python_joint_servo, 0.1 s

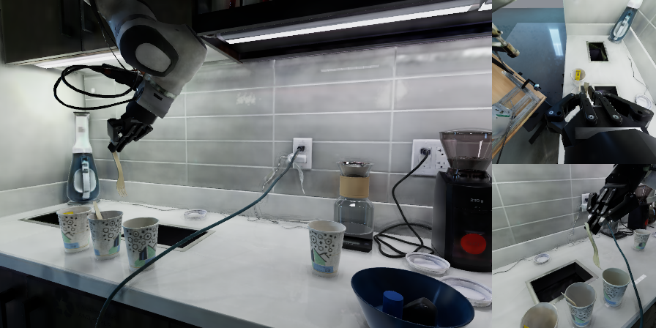R joints 3 -8 23 -122 48 99 66, 345 378 299, -43 57 -70, 81 59 -1, 11. Camera 254 -402 327, 52 85 -10, 85 -53 0
arm.servo_j([0.050, -0.136, 0.407, -2.122, 0.832, 1.727, 1.151])
arm.gripper.move(0.011)

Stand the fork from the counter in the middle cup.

arm.servo_j([0.101, -0.161, 0.463, -2.176, 0.881, 1.816, 1.190])
arm.gripper.move(0.000)
